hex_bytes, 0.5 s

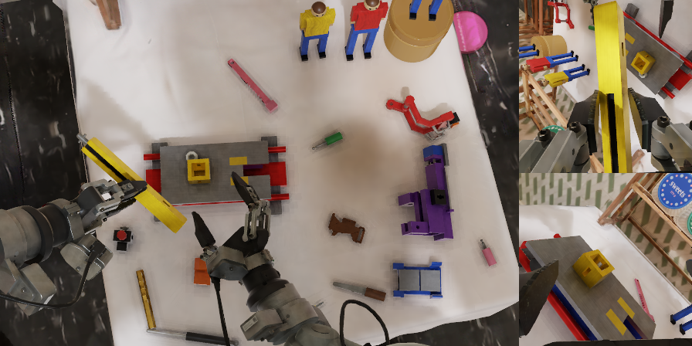R -70 1245 280, -46 17 87, 61 -66 45, 100. L -165 1091 246, 56 71 44, -57 71 -42, 24. Camera 1359, 0 97 24, 100 0 0

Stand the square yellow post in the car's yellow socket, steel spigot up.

8077F17F58007F780B0006F773F94D87B846C8EFFF
